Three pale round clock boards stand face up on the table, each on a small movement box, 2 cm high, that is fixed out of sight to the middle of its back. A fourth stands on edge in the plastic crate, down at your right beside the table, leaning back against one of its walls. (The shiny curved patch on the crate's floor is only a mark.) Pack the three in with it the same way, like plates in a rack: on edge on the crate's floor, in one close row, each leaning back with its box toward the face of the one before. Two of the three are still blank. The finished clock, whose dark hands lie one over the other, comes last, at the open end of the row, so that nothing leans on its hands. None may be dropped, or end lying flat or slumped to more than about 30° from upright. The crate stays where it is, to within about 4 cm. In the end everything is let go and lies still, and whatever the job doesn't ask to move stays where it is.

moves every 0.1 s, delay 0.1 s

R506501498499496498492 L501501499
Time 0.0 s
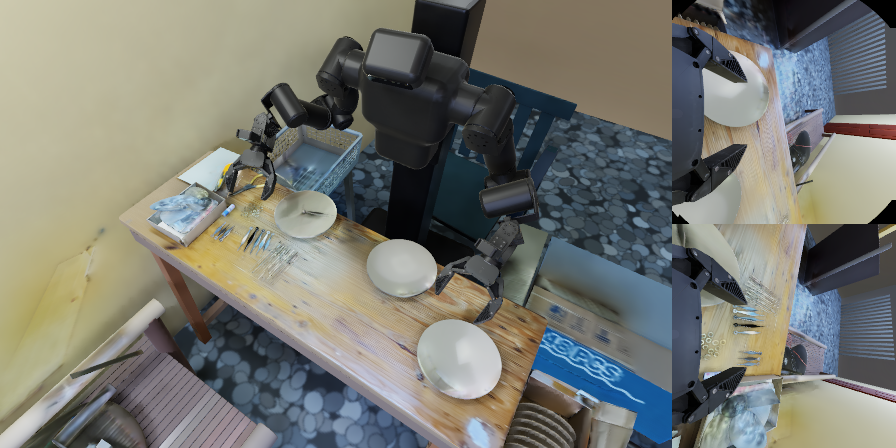C548 R430729477475560424406503533108e503713575 L569727379441559445433503574109e628716484

R513502496499493497492 L502501499501501501500
R523505496498489494476 L509506497504503506479
R532506494497485491479 L515509493505504510479
R533507496497487490468e495490515 L523512492508501512460
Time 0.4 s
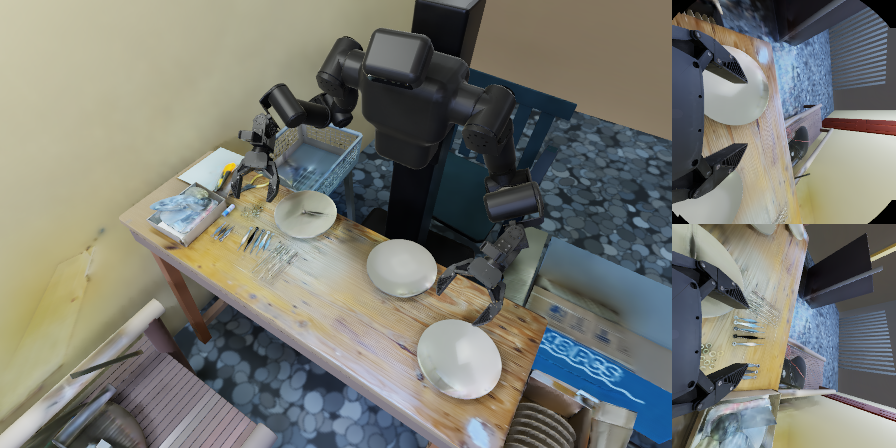C548 R438730474489559420403510520094e503712577 L570728379435557449436497577101e629716484

R533505496497489489477e497491513 L523510495509500513470e506497498
R532505497497492489469 L522507497510498513462e507497498
R534503496497493488478 L523507498510496512474
R537503495498494487470 L520504500511495513470
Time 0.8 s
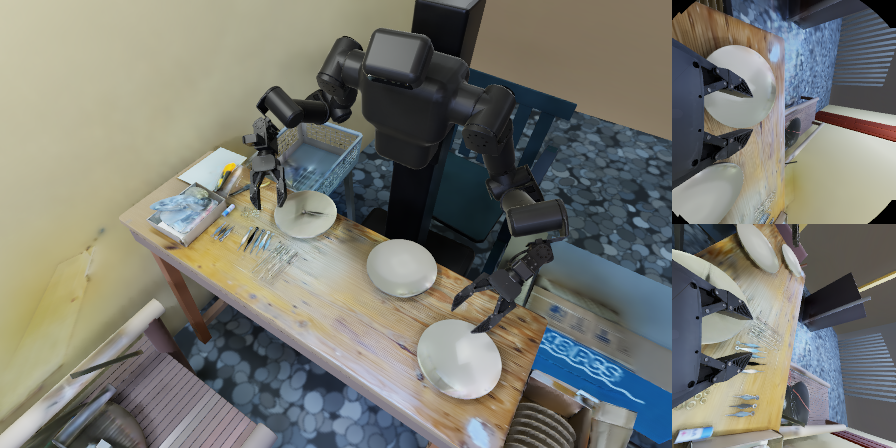C548 R451731472511554417403526504059e502710581 L577732378425550457439475576057e630715484

R537502494498495486479e502499502 L518503501511494513480
R537500493498496486485e503499501 L517501502511493512488
R534503496500497487494 L515501503511493511500e501500499
R536502494500498486500 L514500502511492511500e502499499
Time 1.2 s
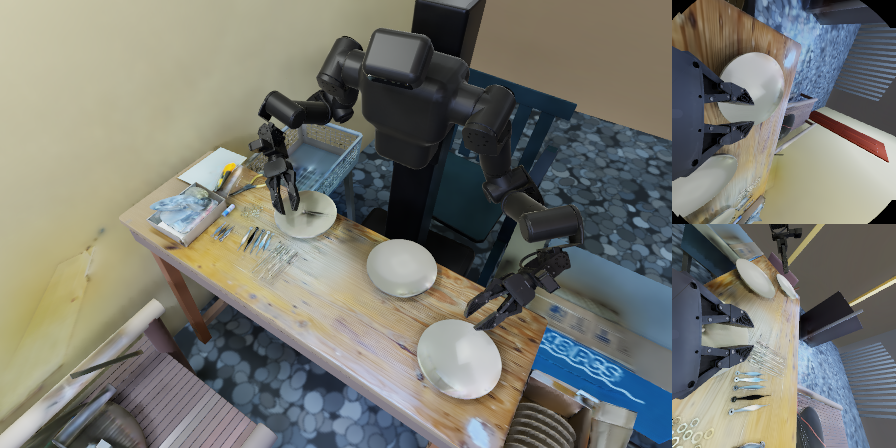C548 R466732470526548416410544497034e504710580 L583733379420543458441453565033e628717483

R537500492500498486500 L517502503511492510500
R536499492500499486500e507503495 L515501503511492510500
R535499492500499486500e507503495 L514500503511492510500
R534503494503500485500 L512500502511491510500
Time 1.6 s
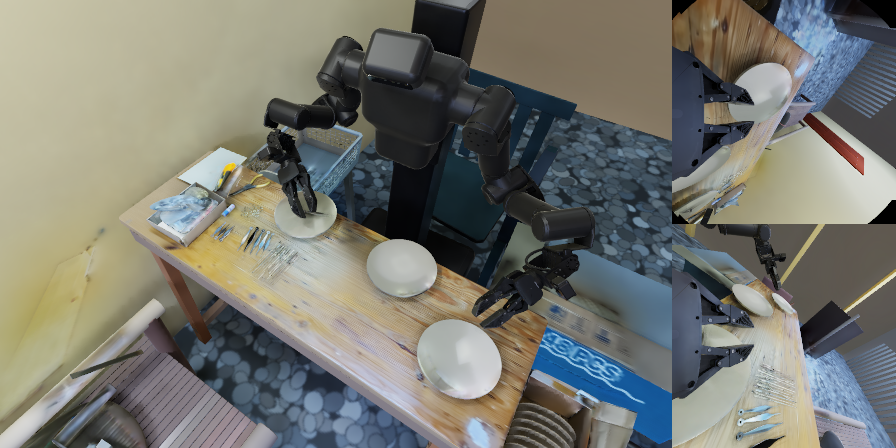C548 R481732467538542417421562495034e508712577 L589733381419538456443435550033e627717482

R535503493503501485500 L512500502512491510500
R535499490502501486500e517506484 L511500501512491510500e510496501
R536500491503501486500e515504487 L515502501511491509500
R533504492505501486500 L516506503513490509500
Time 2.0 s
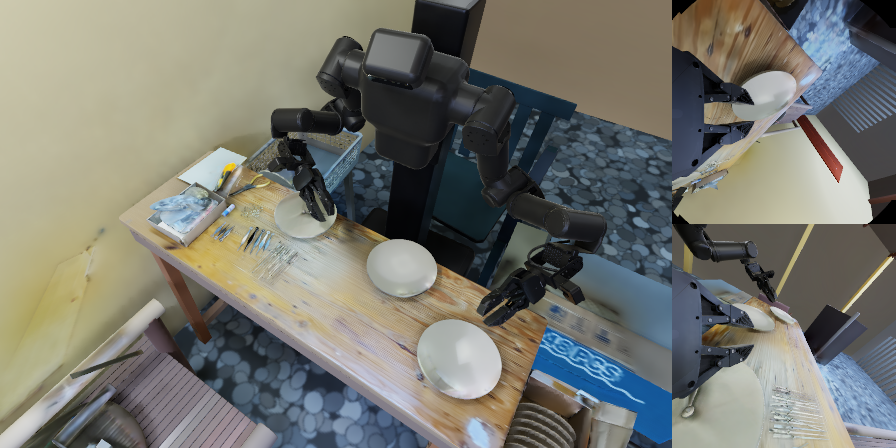C548 R496733464545537419436577499034e514714572 L592733381419534452448420532033e627717481

R534504491505502486500 L516507503513490509500
R534505492506502486500 L513507502513491509500
R534507494507502486500 L511507502513491509500e506496506
R536508494507502486500e506493512 L508507501513491509500
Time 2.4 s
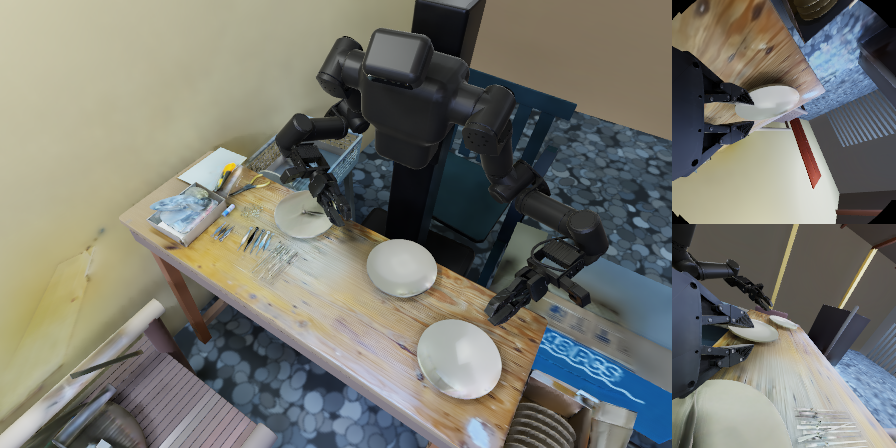C548 R510733460550533420452587506034e518714571 L597734382421532448457410510033e632714483

R537508494508503487500e507492513 L507509501513491508500
R525507498505501492500 L503507501508495505500e514490514
R523505498504501493500 L502507501507496504500e519486516
R521505496505502492500e502494509 L501507502508496504500
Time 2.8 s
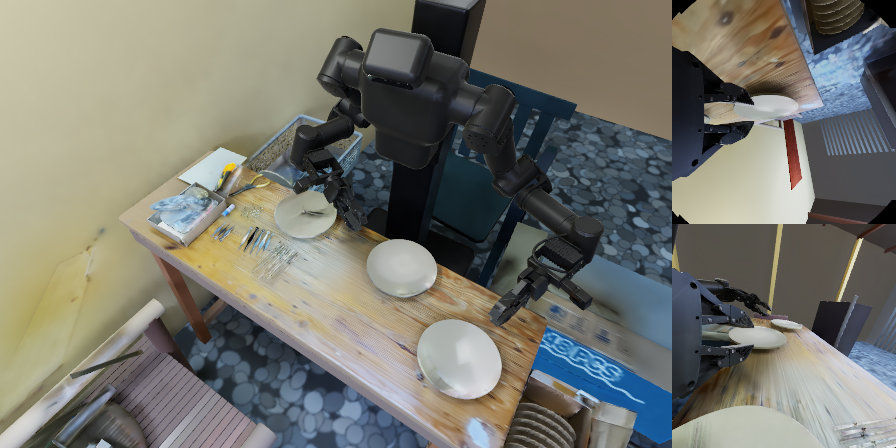C548 R521736458552532421465592515034e521712574 L599736382424531444466406494033e635712487

R524504496505502492500e499493512 L501508502509496504500
R516506501504500496500 L501505501505497503500e514488509
R514503500503500496500 L500503501503498501500e515487509
R511504499503501496500e493496510 L499505503
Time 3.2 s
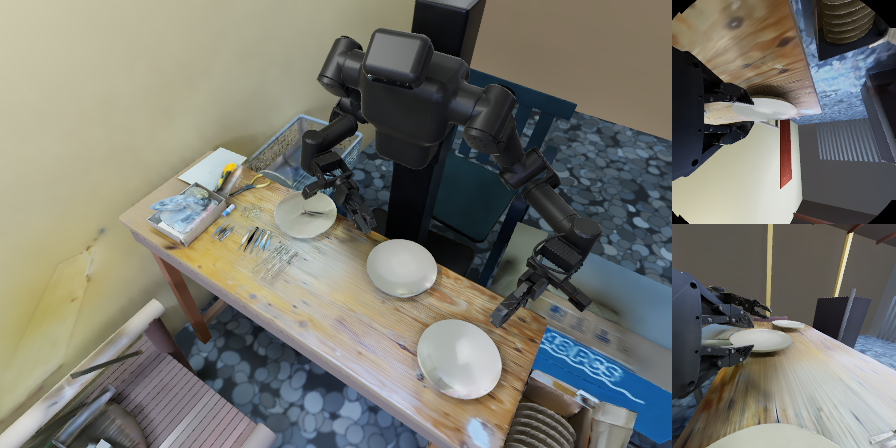C548 R528737457552532421473594521034e521710577 L600737381425532442472405484033e640708491

R512503498503502496500e489494513 L499503502502500501500
R512504501503500497500
R511502501502500498500 L501502500501499501500e509492503
R507502500502501498500e488497509 Le510491504
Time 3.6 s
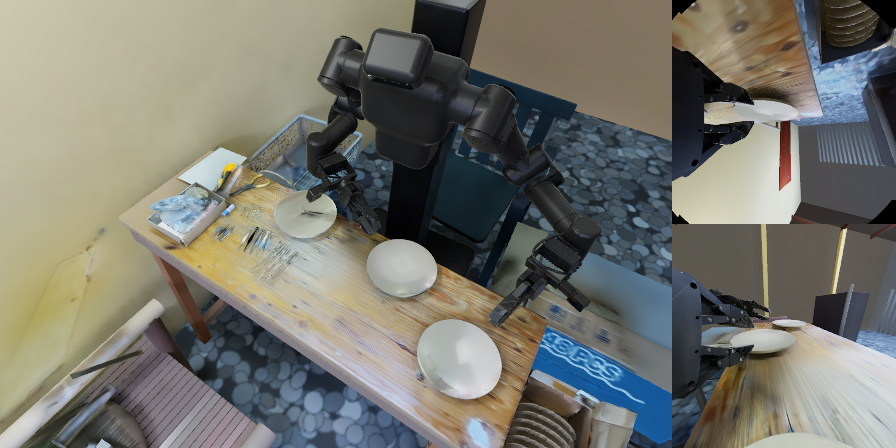C548 R531738456552533421478594524034e519709580 L599738382425532442473405482033e642706492

R507502499502501498500e482496511 L499502502502500500500
R509503501502499498500
R509502501
R504502500e491498504
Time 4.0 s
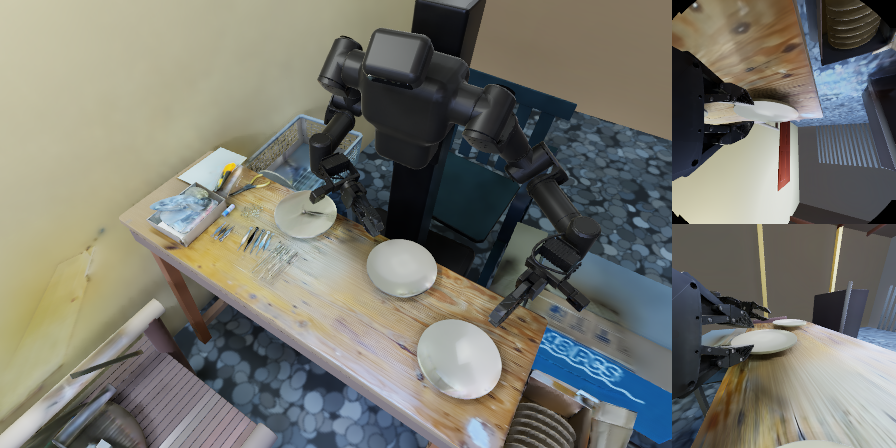C548 R534738455553533421481595526034e515708583 L599738382425533443473406481033e644705493

Re491498505
R502500501
R501498500
hold
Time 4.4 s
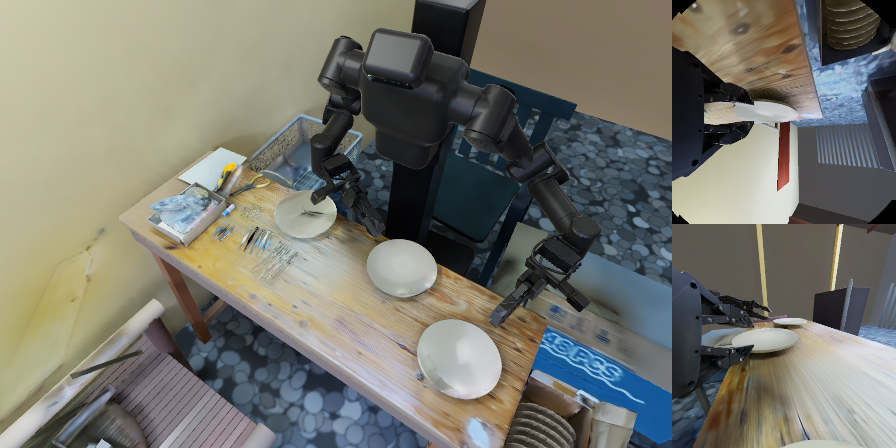C548 R535739455553533422481594527034e514707584 L599738382425533442473406480033e644704493

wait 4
L500503500
L500505499
L500507499501499500500
L499507499
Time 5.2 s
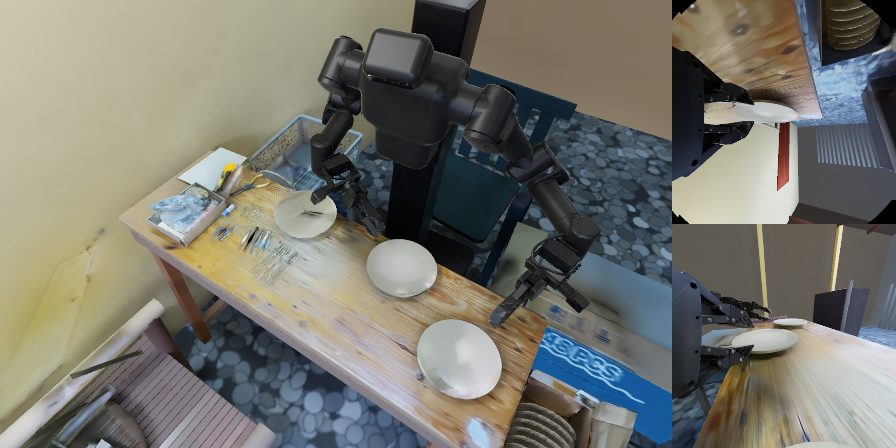C548 R535739455553533422481594527034e513707584 L599739382425533442473406480033e645704492

L499507500e505496500
L499507500e507495500
L499509501
L499508500
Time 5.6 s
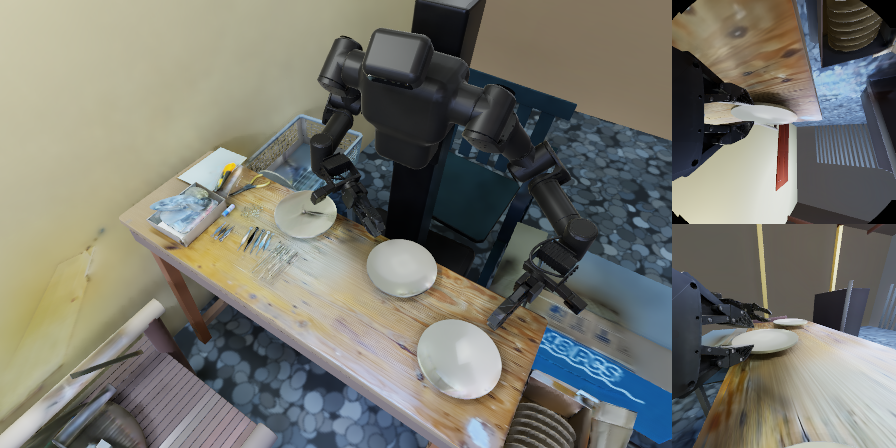C548 R534739455553533422481594527034e513707584 L599741381426533442474406480033e645703493

L500507499
L500506499
L500507499e504497498
L499507500e505496498
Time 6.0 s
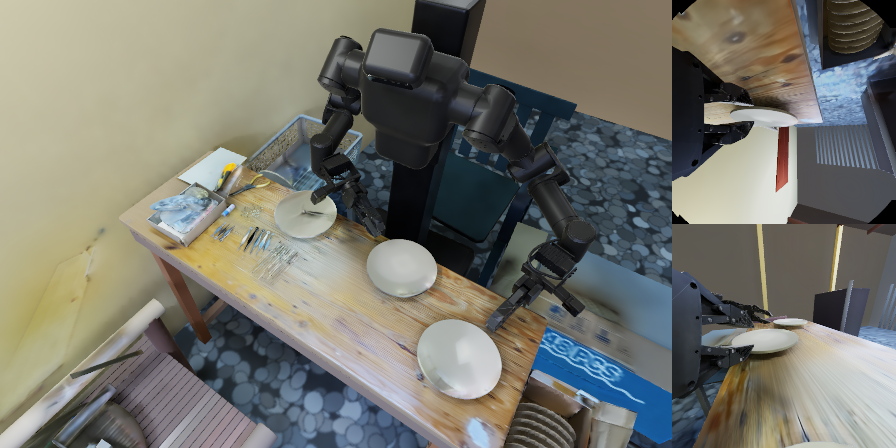C548 R535739455553533422481594527034e513707584 L599744381426533442474406480033e645704492

L500508501
L500507501
L501505500
L501504500
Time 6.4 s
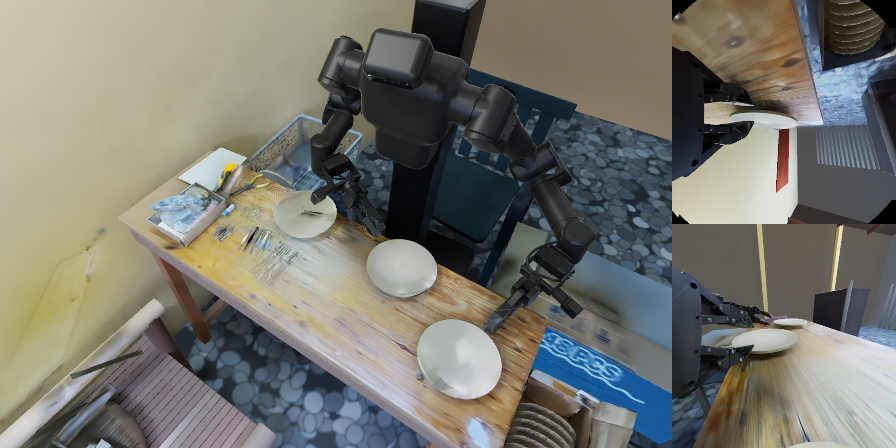C548 R535739455553533422481594527034e513707584 L598746381426533442474406480033e646703492

L501505500
L500505500e505496498
L500506500e505496498
L501507502
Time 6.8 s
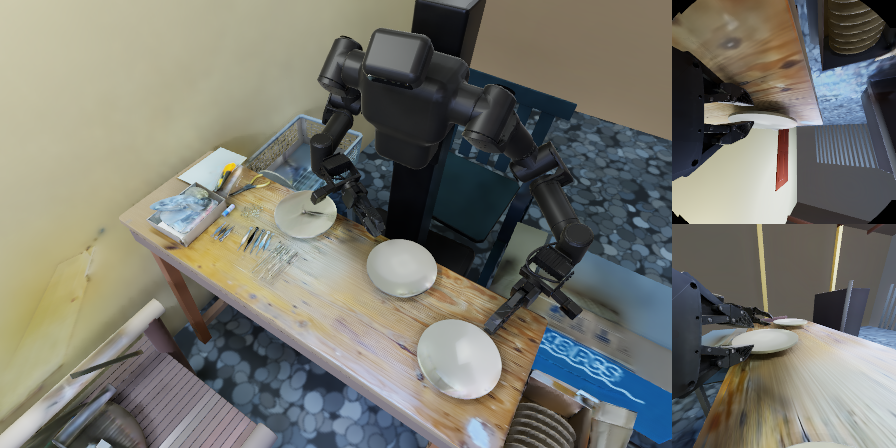C548 R535739455553533422481594527034e513707584 L598746380426532442474405480033e647702491

L500500500500500500500
hold
hold
hold
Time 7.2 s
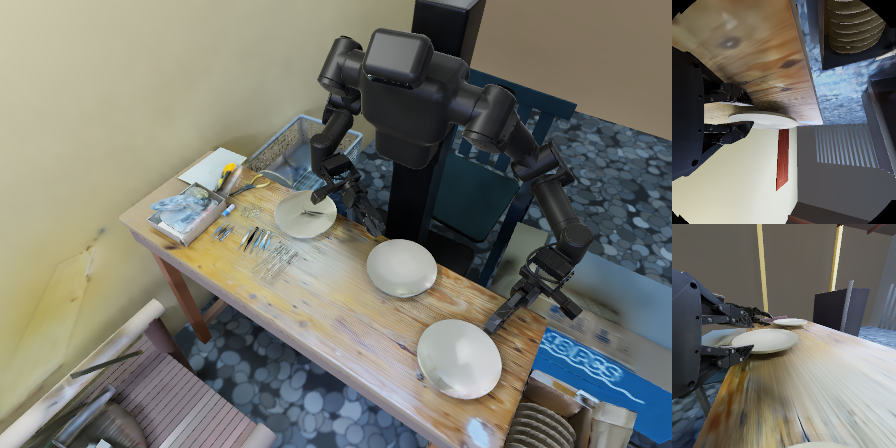C548 R535739455553533422481594527034e513707584 L598746380425532442475405480032e647702491

L495501496
L490501492
L486501490
L485501490
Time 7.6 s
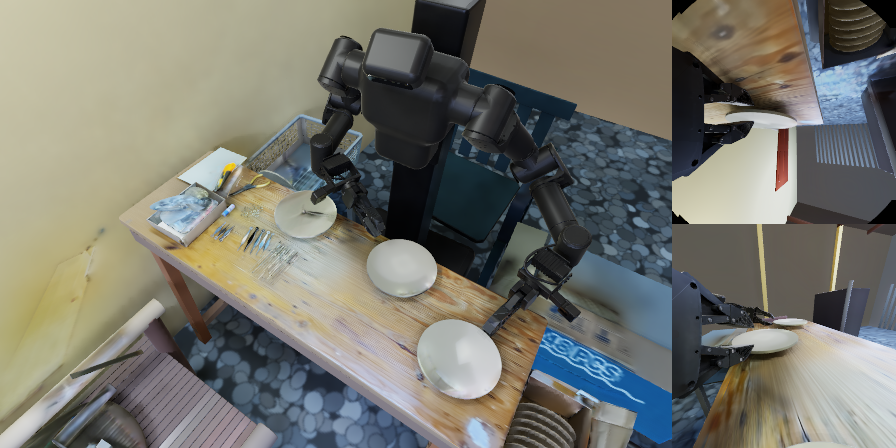C548 R535739455553533422481594527034e513707584 L596746378426532441474405480032e646703490

L487501491
L489501493
L494499496500500500478e503498497
L498498499500500500478e505496499
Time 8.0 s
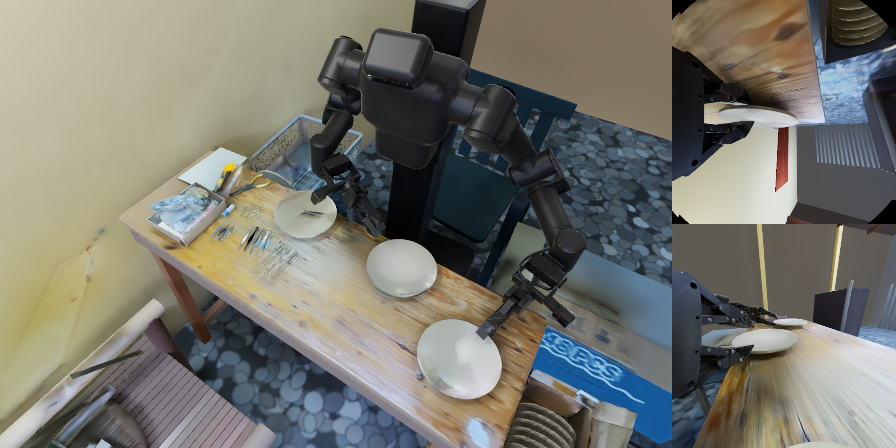C548 R535739455553533422481594527034e513707584 L592746375426532441475405480030e645705488

L500495501500501500473
L500493500500500500484
L500491501500500499489
L501489501501500499490
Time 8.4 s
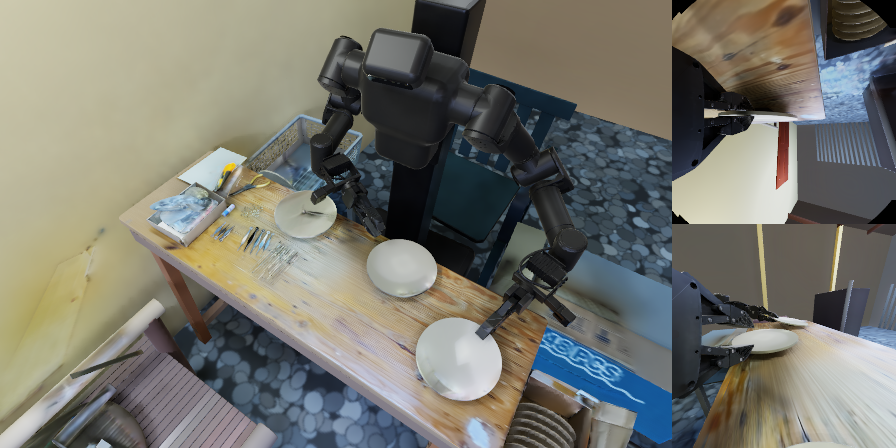C548 R535739455553533422481594527034e513707584 L591743375425531441475405481010e647703488

L503484502501500499492
L504480502500500499493
L504478502500500499494
L503474501499500500494
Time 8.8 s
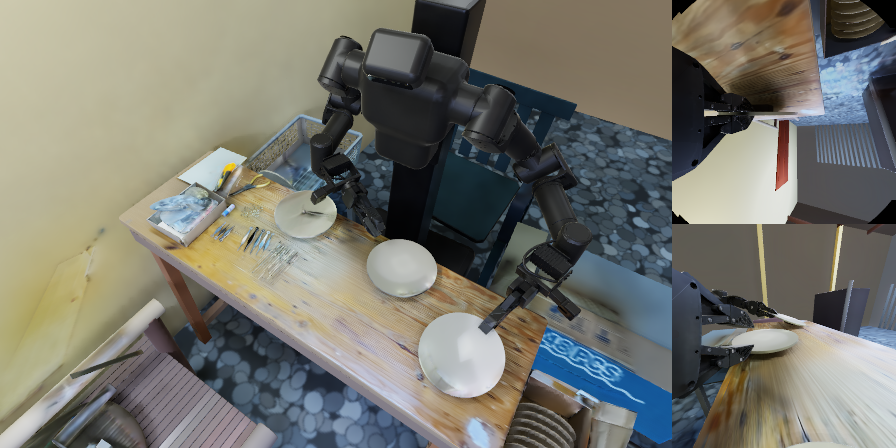C548 R535739455553533422481594527034e513707584 L592737376426533442474406480007e648702489

L502484501499500500494
L501494500
hold
L500498499
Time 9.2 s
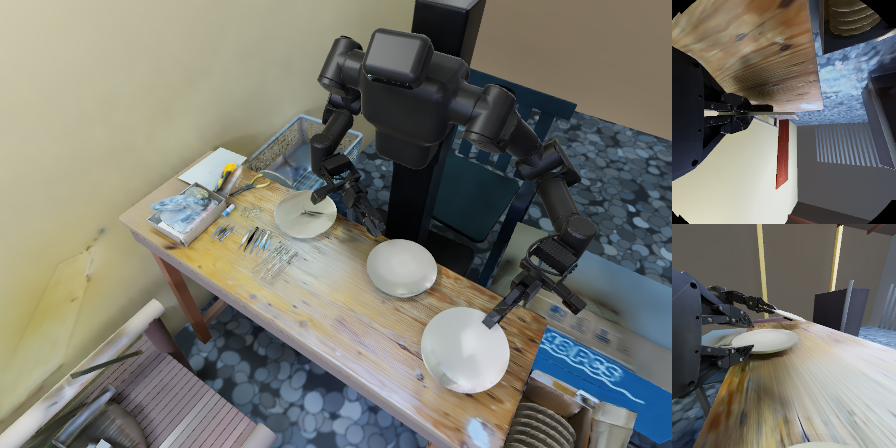C548 R535739455553533422481594527034e513707584 L592732376426533442474405480007e650700490

L500498499
L500498499
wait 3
R500503500501500500500
R500505500
R500508500e484498505
R500509500e480497507
R502509502
R501508501
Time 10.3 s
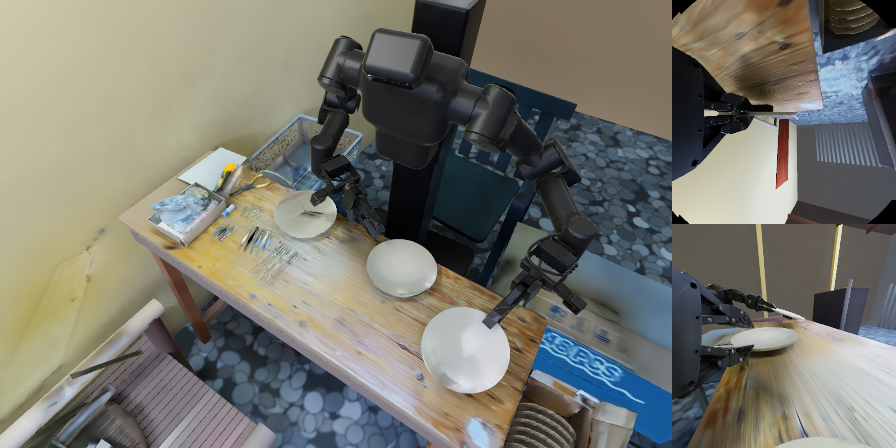C548 R534741455553533422481594527034e509707585 L592731376426532442474405480007e650700490

R500508500
R500508500e489498503
R500507501e487498503
R501508502501500500500
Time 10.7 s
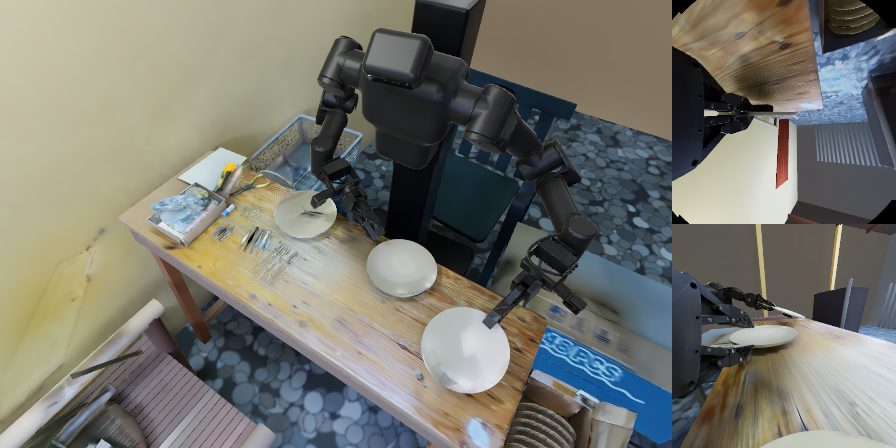C548 R534743455552533422481594527034e507707585 L592731376426532442474405480007e650700490

R500509501
R500508500
R500506500
R500505500e493499501
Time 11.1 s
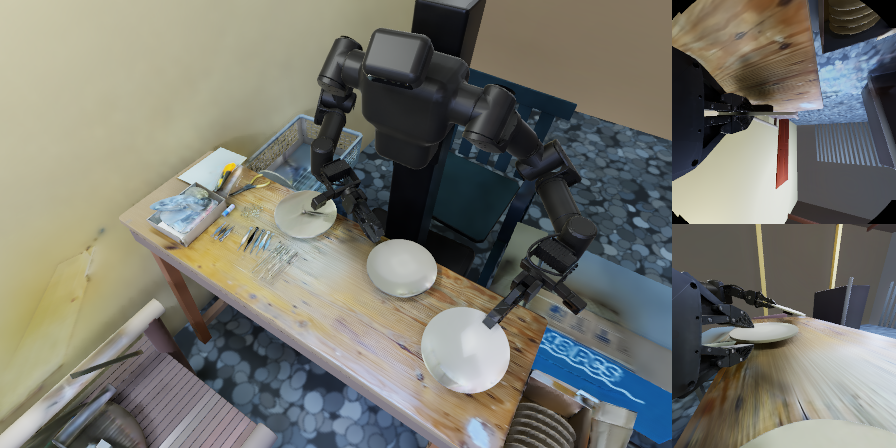C548 R534745455552534422481594528034e505707585 L592731376426532442474405480007e650700490

R500506500e492499501
R500507501
R500506501
R500507501
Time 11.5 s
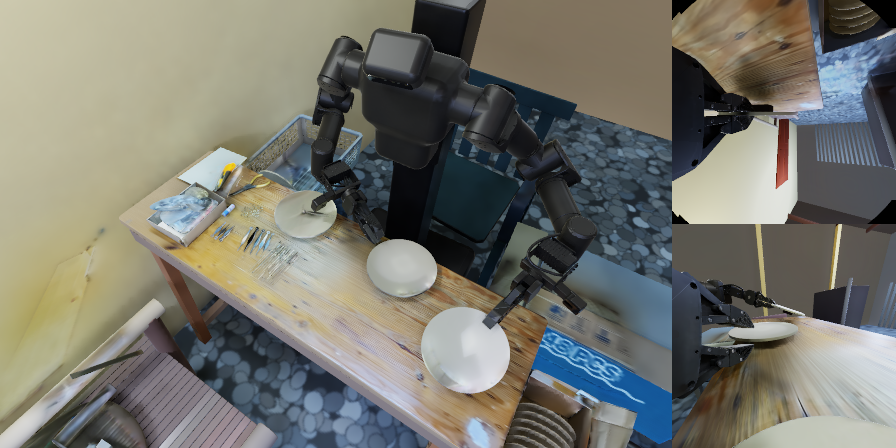C548 R535746455552533421482594527033e503707585 L592731376426532442474405480007e650700490

R500500500500500500500
hold
hold
R500502500
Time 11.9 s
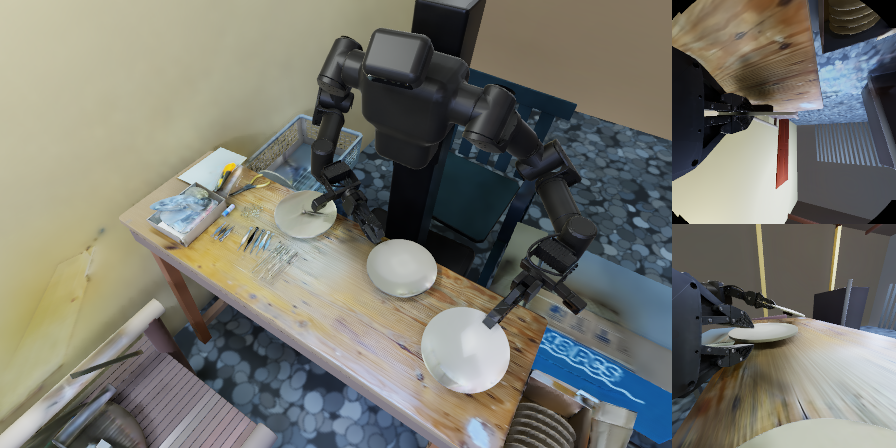C548 R535746455553532421482595527033e503707585 L592731376426532442474405480007e650700490

R503502495
R507501490
R509501487
R510501486
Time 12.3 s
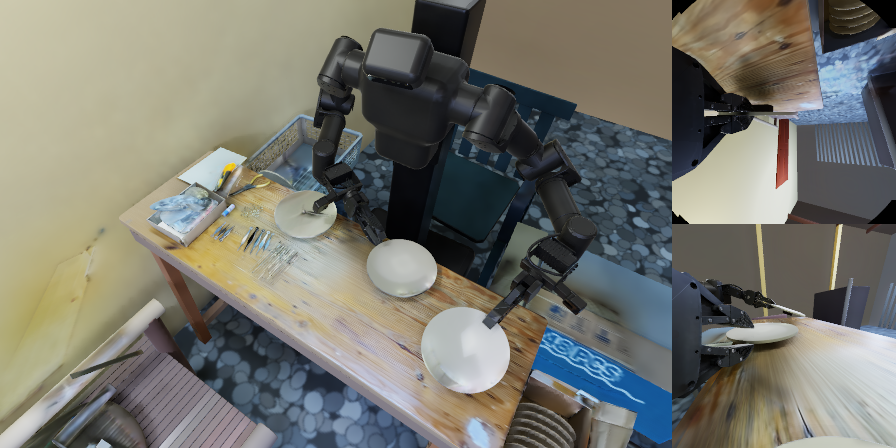C548 R536746452553533421482595527033e504708583 L592731376426532442474405480007e650700490

R508501487
R507501489e494505492
R503500494500500500478e490502497
R503499499500499500478
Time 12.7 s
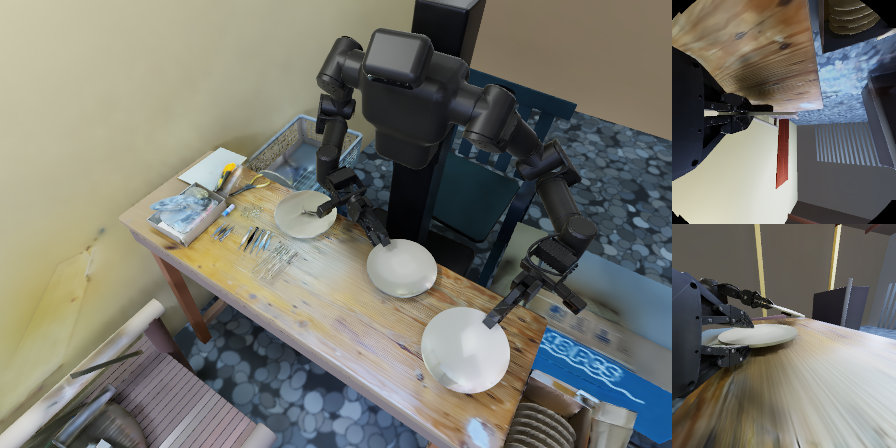C548 R539746448552532421482595527031e505711580 L592731376426532442474405480007e650700490

R501496500500500500473
R501493500500500500483
R500491501501500500489
R500489502501500500491e493498503
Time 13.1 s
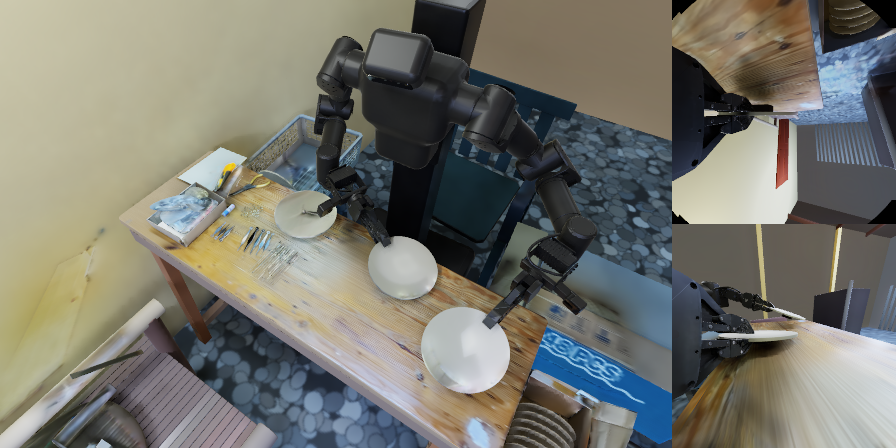C548 R540743447553531421483595526010e503711580 L592731376426532442474405480007e650700490

R499484502501500501492e492497504
R499482504501500501493
R499477503500500501494
R498475503500500500494
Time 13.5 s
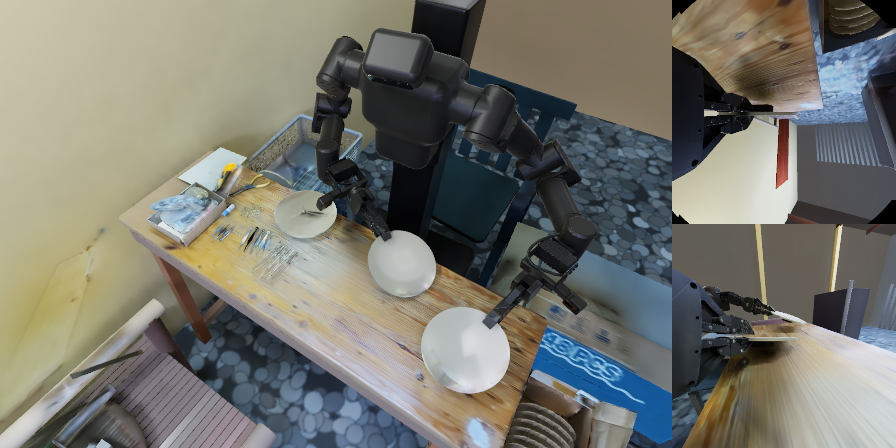C548 R539736448553533421482594527007e501710581 L592731376426532442474405480007e650700490

R498484501
R499495500
hold
hold
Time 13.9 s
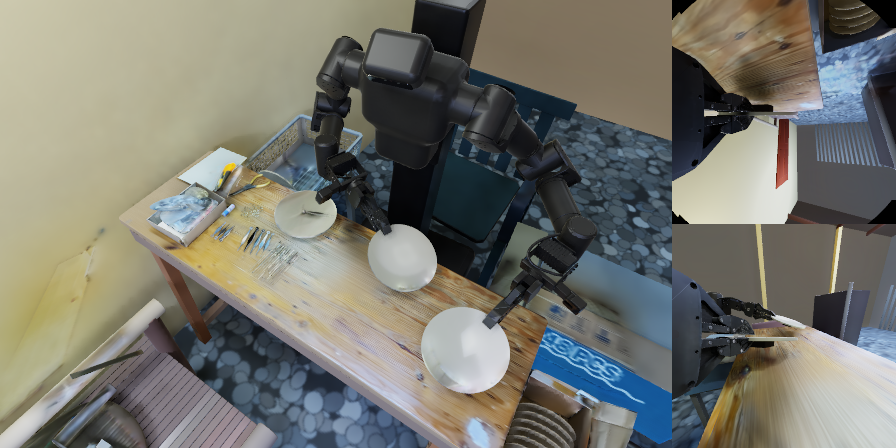C548 R539731448553532421482595527007e500709582 L592731376426532442474405480007e650700490

R495500506499501501494 L499500501
R490500511498501501494
R482499520496502502494 L496500504500501501494
R477500526495502503494 L494500506
R476501529496502503494 L492500508500502500494
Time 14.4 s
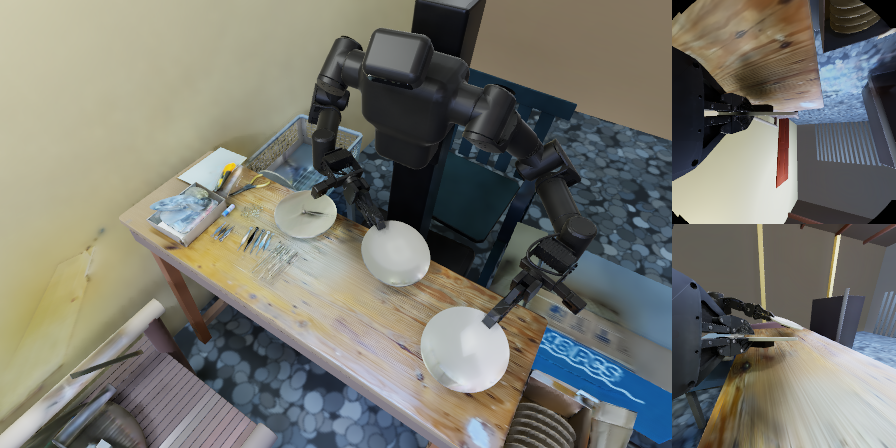C548 R534730453550530419480595523007e499704588 L592731376425532442475405481007e650700490

R476501529496501503494 L488500512500504500494
R476500530496501503494 L484500515500505501494
R477501530497501504494 L483500516500505501494
R477500530498500504494 L480500519499505501494
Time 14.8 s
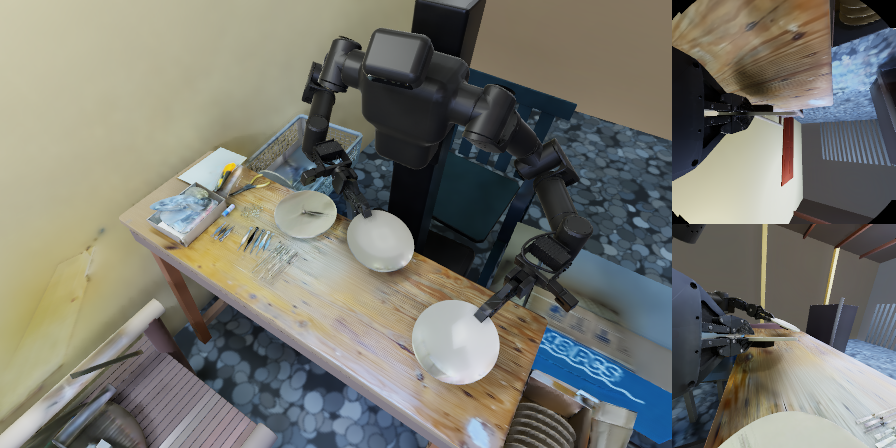C548 R524730464548526416476596516007e495692599 L587730380422531445475405482007e649700492

R477498531498498504494 L477499522499506502494
R477499530498498504494 L476498523500507502494e503495506
R479499530499497504494e500471514 L477498522500507501494e505493505
R479499531500496504494e501472512 L476499523500507501494
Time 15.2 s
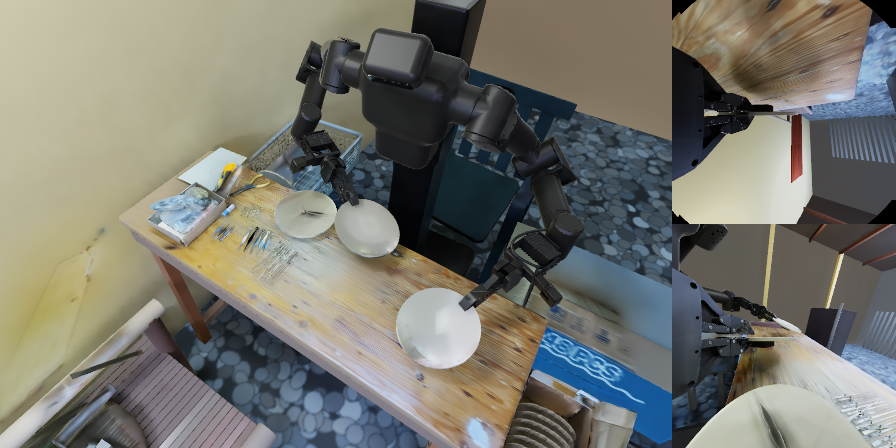C548 R515729476548526416471595512007e493679606 L578729388417528452476404486007e648700494

R477498530499497505494 L476499523499507502494
R477499531500496505494 L476499524499507502494
R478499533501494504494 L476498524500506502494
R478499532502494504494 L476497523500506502494e504495504
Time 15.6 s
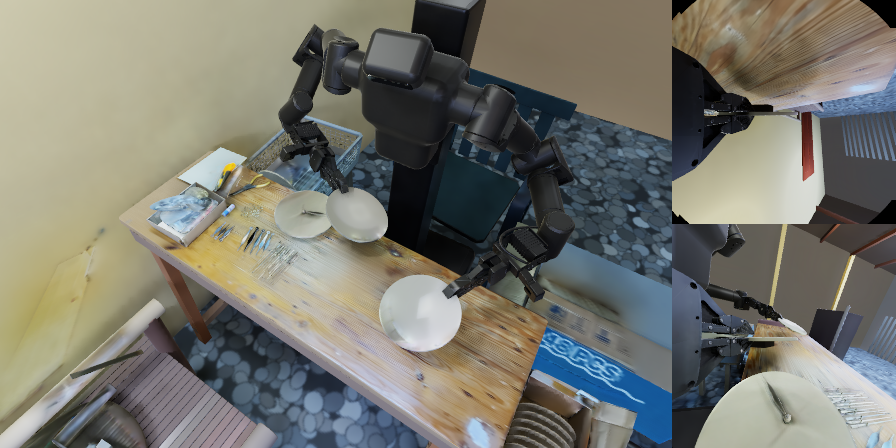C548 R507727488552527419465593508007e492669610 L569728397412525459477403489007e648700496

R478499532502493505494 L476498524500507502494e506494502
R479499532503492505494 L476499525500508502494
R479499532503492505494 L476499524500507502494
R479498532503490505494 L476497523499507502494
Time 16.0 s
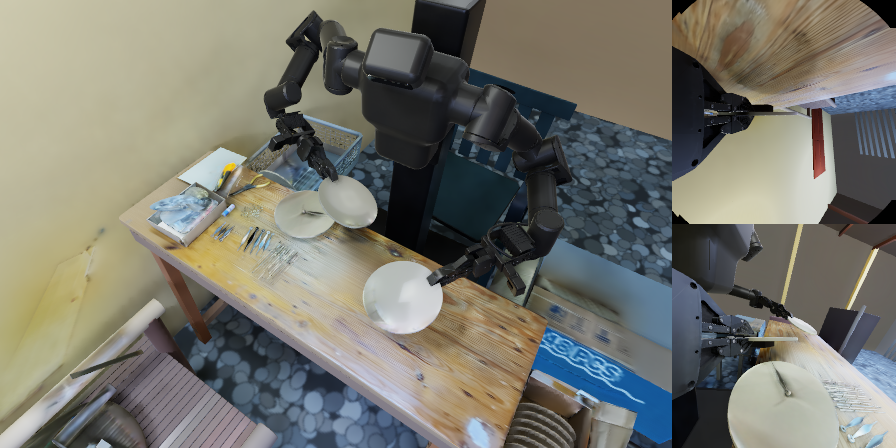C548 R499726500559532426458590506007e488660612 L560727406408523467479403491007e649699497

R479499533504489505494 L475496524499507502494e502498500
R479499532504489506494 L476496524500507503494e503497499
R480499532505489506494e491488499 L477498525500507502494
R481499532505488506494e490488498 L477498524500507502494
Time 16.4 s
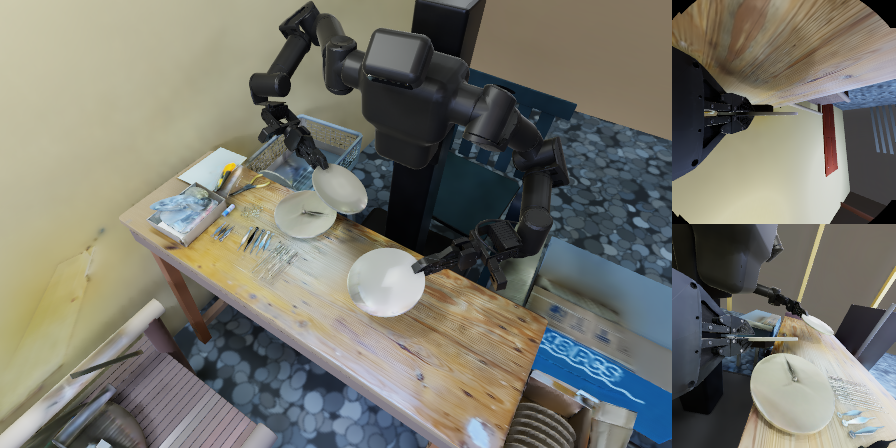C548 R492726513567541438450587503007e484653611 L551726414405519475482402494007e649699497

R480500531505488506494 L476496524500507503494
R481501532505487506494 L477496524500507504494
R481502533506486507494 L477496525499507504494e500501496
R481502532506486507494 L477496524499507503494e501501495
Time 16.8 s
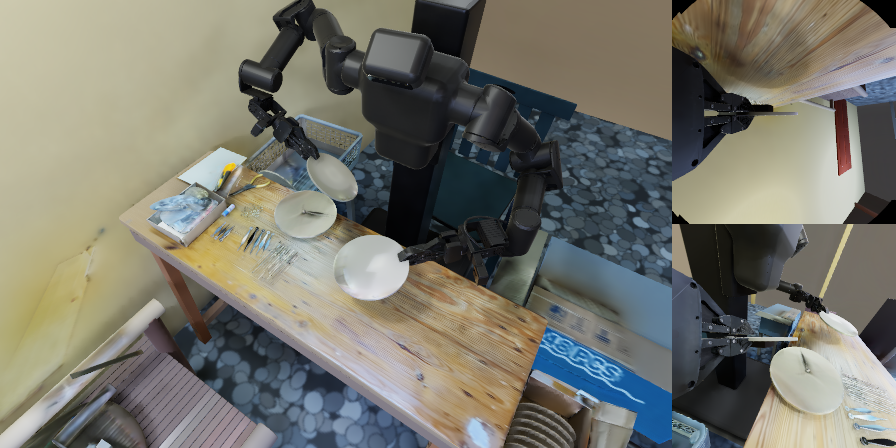C548 R484726526573551454442582499007e479647610 L542725423402515484485401496007e647701497

R482503532506485508494 L477497525500508503494
R482504532506485508494 L477497525500508504494
R483506532505485508494 L477496525500508504494
R482507532505485509494 L478496525500507504494
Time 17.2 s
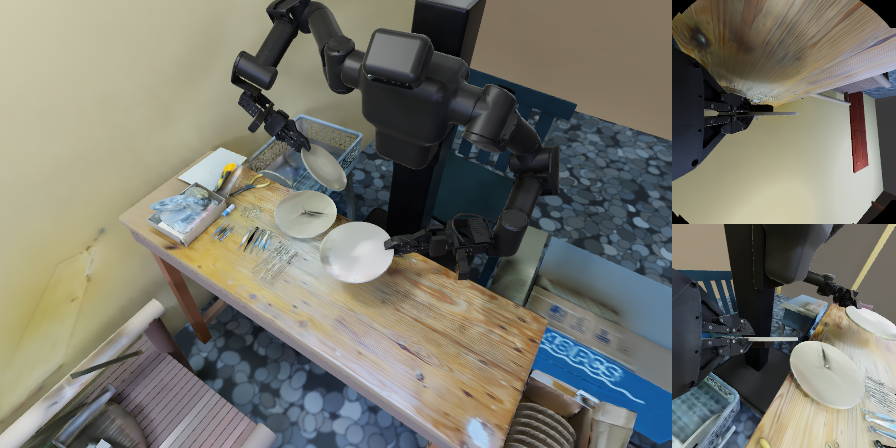C548 R476728539573563475433574491007e475641608 L533723433401511494490401498007e646702495

R483509532505485509494 L478496524499507505494
R483510532505484510494 L479495524499508505494e497505491
R483512531504484510494 L481496521500507504494e499504489
R484512530504485510494e504492500 L484498519500506503494
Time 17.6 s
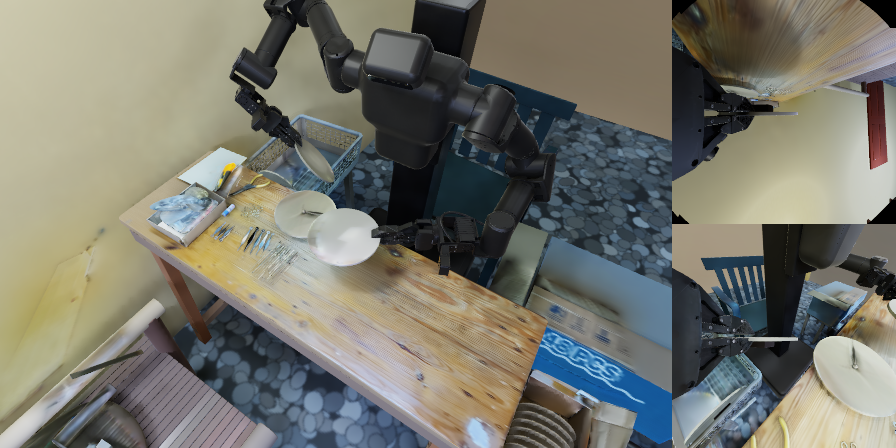C548 R469732552566575495426564479007e474635607 L525722442400504504496400500007e644705493

R485514530503485510494e506494501 L487498516500505503494
R487516529502485510494 L489498514500505503494
R487520528501485510494 L492498510500504502494
R487521527500486510494 L494499507
